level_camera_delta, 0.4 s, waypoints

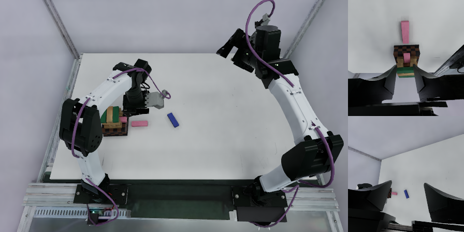R 201 618 598, -27 46 85, 85 53 -2, 92. L -189 821 483, -1 100 2, 4 2 -100, 49. Camera 945, 0 87 49, 100 1 0

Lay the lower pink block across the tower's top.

R500500500500500500500 L500540496498499500499
